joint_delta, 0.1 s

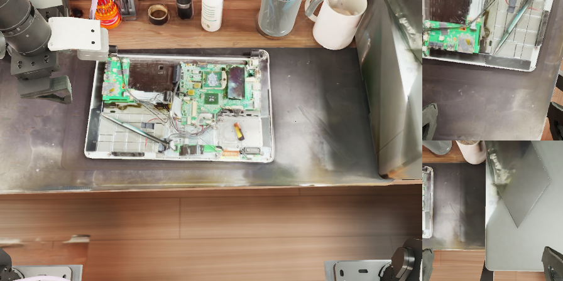R joints -12 74 90 -80 -7 -11, 271 -345 308, 44 3 -90, 1 -100 -3, 90. L joints -11 102 87 -74 10 72, 320 218 162, -1 -17 -99, -99 -12 3, 90. Camera -23 4 731, 37 -3 -93, -2 -100 2

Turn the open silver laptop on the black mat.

L445444378600466192500
